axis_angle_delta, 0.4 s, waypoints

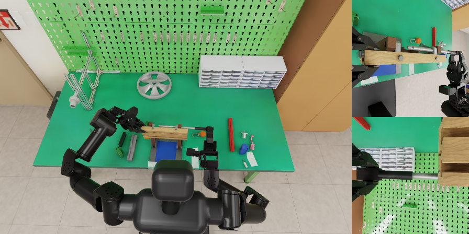R 494 -202 286, 100 -3 -4, 4 2 100, 26. L 484 198 285, -2 -71 -71, -100 3 -1, 28. Camera -151 -29 1428, 54 2 -84, 4 -100 0

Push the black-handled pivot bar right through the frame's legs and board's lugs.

right position: -0.1 0.5 0.0; rotation: 0.09 0.11 0.99 0.8; gripper: 1.2
left position: 0.0 -1.5 0.1; rotation: -0.63 -0.30 -0.71 0.6; gripper: 1.5
